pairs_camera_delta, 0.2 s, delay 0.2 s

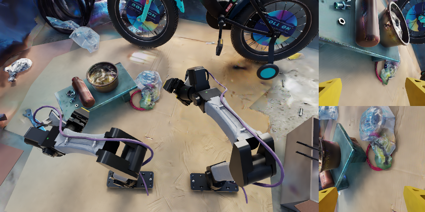R 58 -65 847, -54 -13 83, 70 48 53, 73. L -323 49 785, 8 -52 85, 56 -68 -47, 72. Camera 890, -1 -52 -85

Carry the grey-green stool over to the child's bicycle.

R: position x=-52 y=-15 z=+24 rotation rx=+3.2 ry=-10.6 rz=+8.0 grip=-7 | L: position x=-27 y=+11 z=+12 rotation rx=+10.5 ry=+4.8 rz=-10.4 grip=-5
